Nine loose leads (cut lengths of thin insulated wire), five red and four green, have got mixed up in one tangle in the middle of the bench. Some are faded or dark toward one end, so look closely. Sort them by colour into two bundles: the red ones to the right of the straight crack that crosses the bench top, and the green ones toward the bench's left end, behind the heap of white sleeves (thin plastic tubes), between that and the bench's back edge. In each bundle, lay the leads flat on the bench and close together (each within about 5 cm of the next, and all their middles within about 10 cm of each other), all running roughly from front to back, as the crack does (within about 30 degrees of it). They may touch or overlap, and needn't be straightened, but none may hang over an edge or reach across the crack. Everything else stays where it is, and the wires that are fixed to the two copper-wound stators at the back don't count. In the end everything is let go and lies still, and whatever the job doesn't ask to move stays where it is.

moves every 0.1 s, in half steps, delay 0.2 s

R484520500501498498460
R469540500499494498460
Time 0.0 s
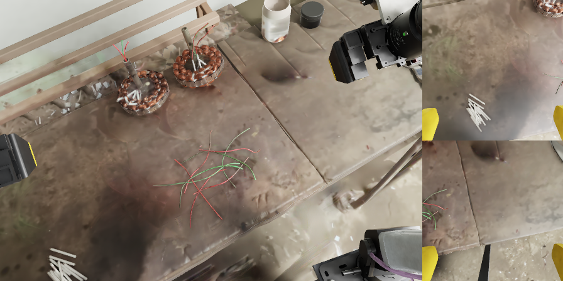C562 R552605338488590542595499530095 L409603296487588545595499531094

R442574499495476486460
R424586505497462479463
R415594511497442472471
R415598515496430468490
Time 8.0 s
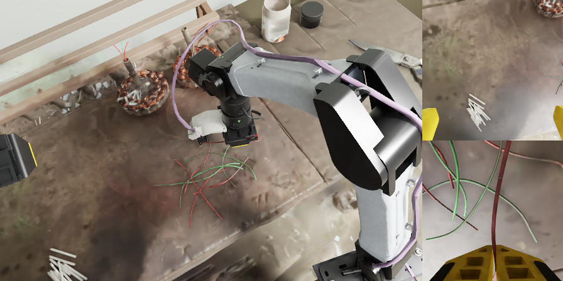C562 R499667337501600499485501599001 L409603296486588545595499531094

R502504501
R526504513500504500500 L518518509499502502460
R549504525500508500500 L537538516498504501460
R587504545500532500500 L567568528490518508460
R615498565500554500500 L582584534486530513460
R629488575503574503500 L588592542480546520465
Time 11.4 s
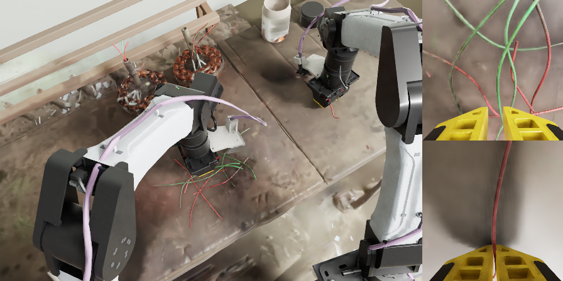C562 R554679367500600498581501558001 L477672324500600500539500408012

hold
R498498501500500500514 L502516499
R498496501500500500514 L505530497
R498482501500500500510 L505538497
R499468502 L502542499
R499442504 L503536503
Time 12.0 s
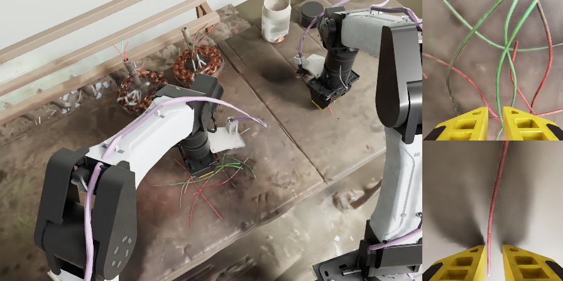C562 R554679367500600498581501558014 L477674324499600499539499408012

R499420504 L504528507
R498416499 L506524508
R499420498 L504522507
R500436494 L503518505
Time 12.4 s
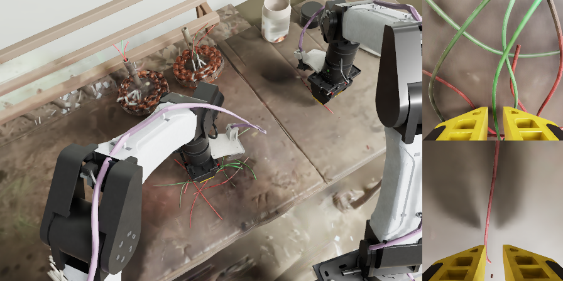C562 R554674368500600498581501558014 L477679323499600498539498408012

R500452494 L503512503
R499462496 L503510503
R498466499 L503510503
R499466502 L503510503
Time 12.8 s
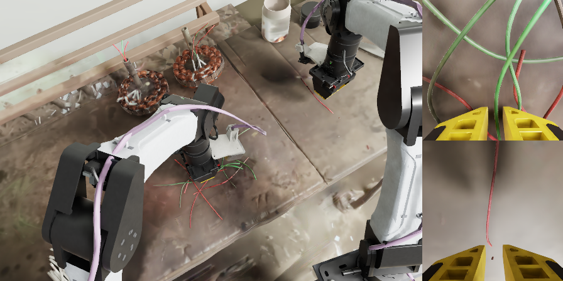C562 R554669367500600496581502558014 L477680323499600498539499408012

R499466504506500502500 L503510503
R498468506506500502500 L503510503
R498476506 L503510503
R498492501 L503510503
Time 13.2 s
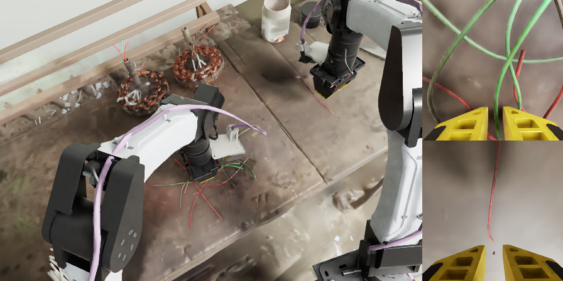C562 R554667367500600497581502558014 L477680323499600498539499408012

R499502498 L503510503
R499506498 L502510501
R499506498 L502510501
R501506498 L502510501
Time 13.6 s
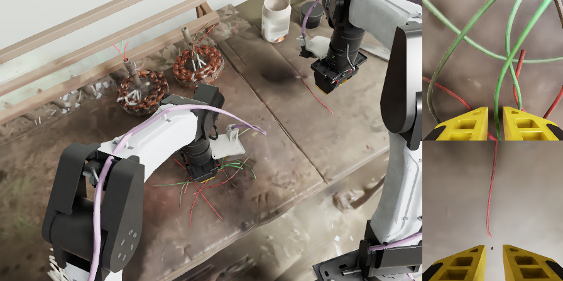C562 R554664367500600499581501558014 L477680323499600498539499408012

R501506498 L502510501
R501506498 L502510501
R501506498 L502510501
R501504498 L502510501
R501504498 L502510501
R501504498 L502510501
R501504498 L502510501502498501495
R501504498 L502512501502500501495
R500504500 L502512499500500500495
L503512497500498500495
L501512496
L501512496
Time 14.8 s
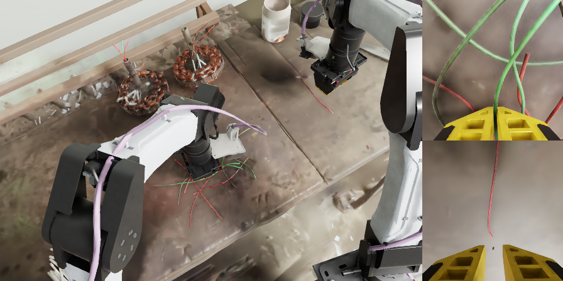C562 R554664367500600498581501558014 L477680324499600500539500408002

L500498494
L500486494
L501458496498500499504
L501430496
L501416496
L502408501
L501422496
